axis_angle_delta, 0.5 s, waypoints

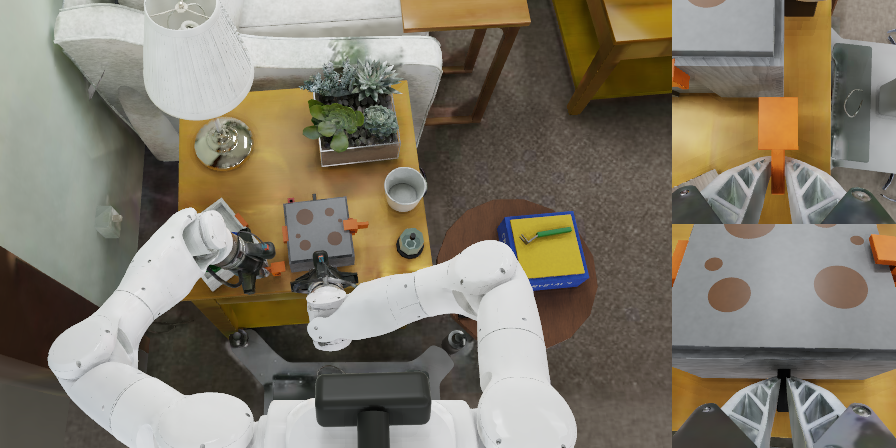R 393 57 40, 58 5 -82, 9 -100 0, 9. L 404 192 37, 3 -35 -94, -100 -9 0, 8. Camera -11 26 1423, 35 0 -94, -4 -100 -1

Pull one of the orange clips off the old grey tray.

right gripper: 0.0
left position: 0.0 0.0 -1.7; rotation: 0.76 0.65 0.00 0.2; gripper: 0.0
